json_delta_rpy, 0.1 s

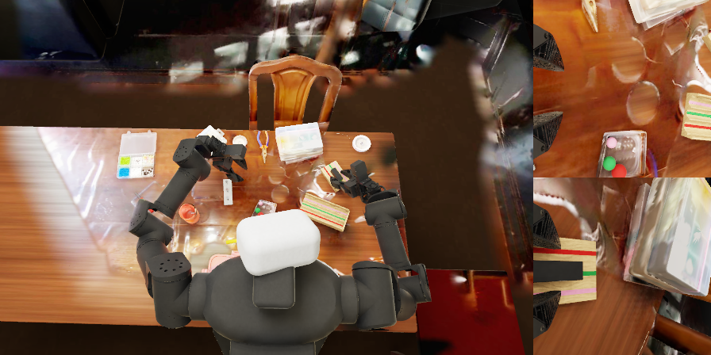R 498 -274 33, 60 37 -71, 53 -85 0, 45. L 478 121 87, -12 -49 -87, -97 22 0, 44. Camera -5 8 1345, 35 1 -94, 2 -100 -1

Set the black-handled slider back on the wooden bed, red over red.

{"right": {"position": {"x": -0.5, "y": 0.2, "z": 0.2}, "grip": 0.44}, "left": {"grip": 0.48}}
